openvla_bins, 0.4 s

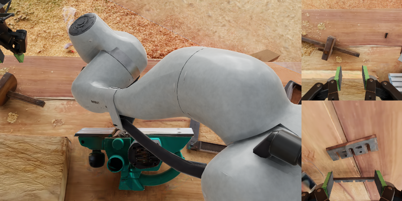R -55 5 927, 26 49 83, 29 -86 41, 82. L -351 -111 765, 0 41 91, 100 0 0, 44. Camera 865, 0 -41 -91

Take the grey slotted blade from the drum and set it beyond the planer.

128 128 128 128 128 128 204 128 128 128 128 128 128 128
